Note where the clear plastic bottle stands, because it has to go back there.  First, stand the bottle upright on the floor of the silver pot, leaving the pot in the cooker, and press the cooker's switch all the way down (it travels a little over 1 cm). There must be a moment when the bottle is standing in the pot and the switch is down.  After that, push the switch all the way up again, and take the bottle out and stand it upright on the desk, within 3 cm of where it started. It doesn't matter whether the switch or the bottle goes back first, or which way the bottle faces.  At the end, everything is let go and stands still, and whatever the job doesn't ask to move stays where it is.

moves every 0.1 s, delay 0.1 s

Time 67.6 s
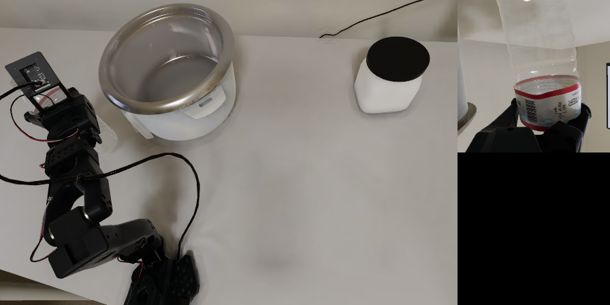C561 R412582323449526582586506551064

R499489500504500503490
R499492500503500502490
R500495500
R500496500
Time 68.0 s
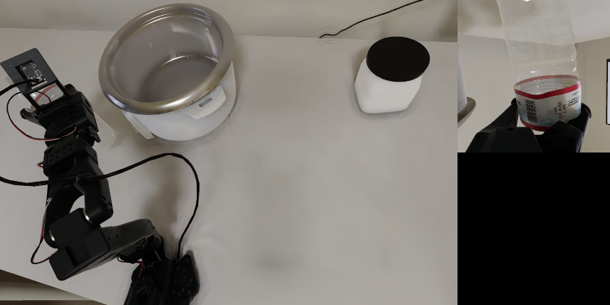C561 R412580323449523583586506551063

R499498500
hold
hold
hold
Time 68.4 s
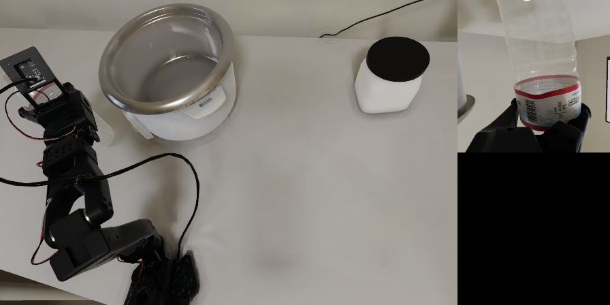C561 R412580323449522583586506551063

hold
R502493500
R504485501
R507471501500502500490
R510463502500504501490
R514453502502505503490
